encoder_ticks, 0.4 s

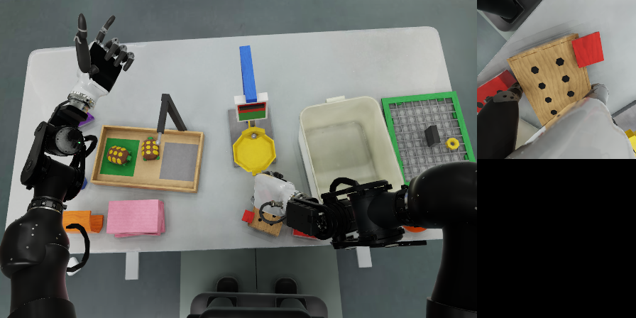R joints 96 -9 -43 100 -106 -1 -22, 321 -54 -19, 9 -10 -99, 63 78 -2, 79, tips 51 72 228, 59 173 218, 11 109 168, -6 123 161, -22 138 155. L joints -51 20 -50 -27 -4 -26 2, 639 285 235, 62 -51 60, 63 -14 -77, 94, tips -70 60 227, -75 178 213, -16 105 170, 1 120 164, 17 134 159. Camera 160 -10 869, 29 5 -96, 1 -100 -5
3143,1949,1561,3180,844,2038,1793,79,51,72,228,59,173,218,11,109,168,-6,123,161,-22,138,155,1466,2271,1482,1745,2008,1751,2075,94,-70,60,227,-75,178,213,-16,105,170,1,120,164,17,134,159

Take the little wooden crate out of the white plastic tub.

3136,1953,1562,3171,843,2038,1794,94,57,65,226,66,179,213,11,109,168,-6,123,161,-22,138,155,1466,2271,1482,1745,2008,1751,2075,94,-70,60,227,-75,178,213,-16,105,170,1,120,164,17,134,159
